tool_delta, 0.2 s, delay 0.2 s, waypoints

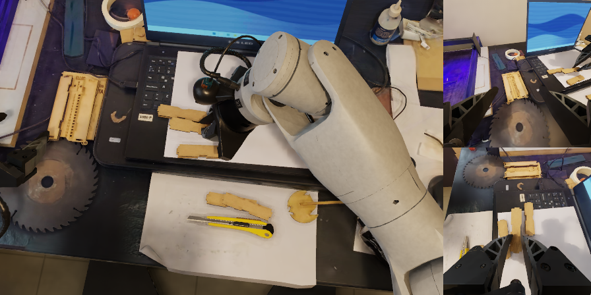R -28 724 293, -47 88 9, 19 0 98, 20. L -303 653 266, 33 60 73, 92 -3 -39, 82. Camera 807, 0 94 33, 100 0 0

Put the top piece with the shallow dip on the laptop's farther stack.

R520534532501500498498
